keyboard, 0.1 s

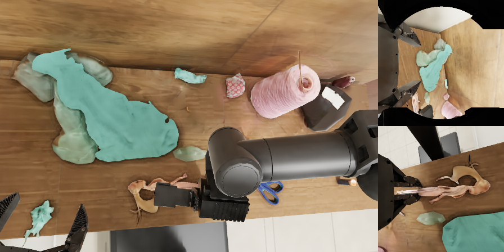R 203 685 -67, 14 99 -2, 10 0 99, 18. L -133 519 -54, 19 60 77, 98 -4 -21, 108. Camera 702, 23 96 15, 97 -24 0

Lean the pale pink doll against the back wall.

R> d1 r10 w2 e1 j1 x18
